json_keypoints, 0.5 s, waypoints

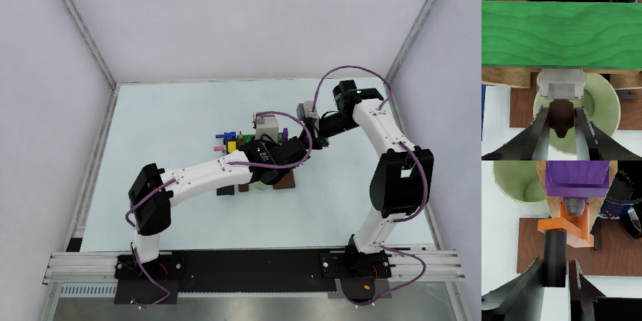R 316 -148 179, -6 86 -51, 100 7 0, 12. L 280 -32 178, 80 8 -59, 8 -100 -3, 14. Camera -185 7 961, 50 2 -87, 0 -100 -3
{"right": {"points": [323.4, -250.3, 240.5, 300.3, -148.6, 179.0, 332.6, -146.4, 179.0]}, "left": {"points": [183.3, -41.9, 249.1, 281.1, -49.0, 177.8, 278.2, -14.8, 178.7]}}

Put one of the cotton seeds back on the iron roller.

{"right": {"points": [323.4, -250.6, 239.8, 306.4, -148.6, 178.1, 326.3, -147.3, 178.0]}, "left": {"points": [196.3, -45.4, 252.6, 293.2, -49.2, 181.2, 291.9, -29.2, 181.2]}}
